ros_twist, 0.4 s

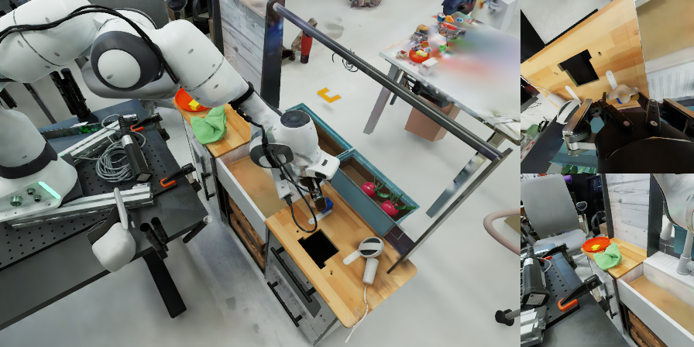R 674 -354 69, 21 -21 -95, 31 94 -14, 68. Camera 245 -728 927, 30 52 -80, 87 -50 1

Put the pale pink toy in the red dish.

twist: {linear: {x: -0.002, y: 0.001, z: -0.005}, angular: {x: 0.01, y: 0.00, z: 0.00}}
gripper: {position: 0.028}
